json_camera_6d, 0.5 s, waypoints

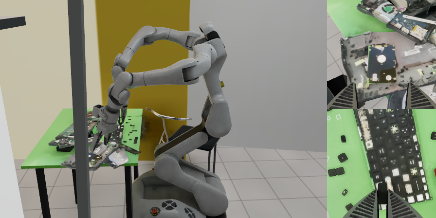R -271 81 2055, 1 94 35, -99 -5 16, 14. L -321 186 1600, -36 78 52, 55 -27 79, 86. Base. Camera 822, 0 -94 -34
{"right": {"position": [-0.271, 0.081, 2.055], "rotation": [-0.166, 0.342, -0.925, -0.986, -0.051, 0.158], "gripper": 0.014}, "left": {"position": [-0.321, 0.186, 1.600], "rotation": [-0.753, -0.570, 0.327, 0.548, -0.269, 0.792], "gripper": 0.086}, "base": [0.000, 0.000, 0.000]}

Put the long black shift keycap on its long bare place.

{"right": {"position": [-0.291, 0.092, 2.050], "rotation": [0.060, 0.339, -0.939, -0.998, 0.015, -0.058], "gripper": 0.012}, "left": {"position": [-0.321, 0.186, 1.600], "rotation": [-0.754, -0.570, 0.326, 0.548, -0.271, 0.792], "gripper": 0.088}, "base": [0.000, 0.000, 0.000]}
